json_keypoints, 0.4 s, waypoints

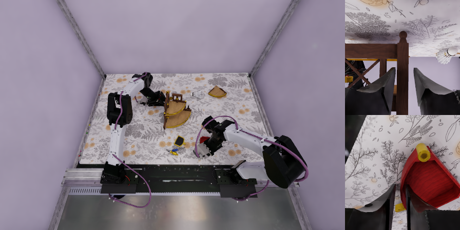R 149 -193 21, -16 20 -97, 82 58 -2, 17. L 432 71 68, -13 -58 -81, 98 -20 -1, 29. Camera -121 10 858, 51 2 -86, 1 -100 -2
{"right": {"points": [168.0, -217.0, 137.2, 133.7, -203.2, 21.6, 163.5, -182.1, 21.0]}, "left": {"points": [447.7, 140.8, 164.8, 456.6, 66.7, 67.6, 408.3, 76.3, 68.4]}}

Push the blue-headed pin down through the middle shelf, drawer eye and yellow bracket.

{"right": {"points": [168.0, -217.0, 137.2, 133.6, -203.3, 21.6, 163.6, -182.0, 21.0]}, "left": {"points": [446.9, 140.3, 175.6, 455.3, 61.0, 82.6, 407.4, 70.7, 82.9]}}
